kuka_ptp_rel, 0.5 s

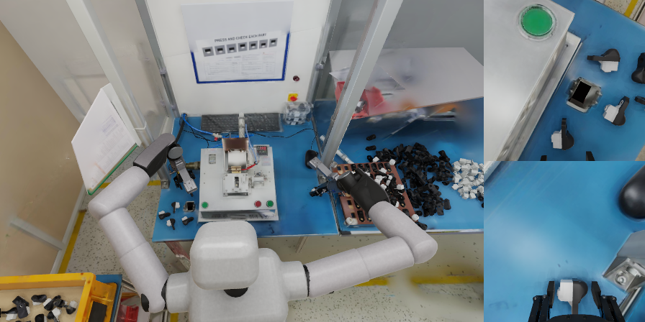R joints -34 105 11 -97 77 36 23, 435 -393 19, 36 22 -91, 52 -86 0, 48. L joints -112 30 129 -68 -21 -38 -72, 496 208 75, -5 -3 -100, -42 91 -1, 53. Camera -136 -25 1158, 56 -2 -83, -8 -100 -3

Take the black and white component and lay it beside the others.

R: GRIP(0.0)
L: PTP_REL {A1 -10.31, A2 20.18, A3 0.17, A4 -19.77, A5 -2.30, A6 6.52, A7 7.91}
L: GRIP(69.8)
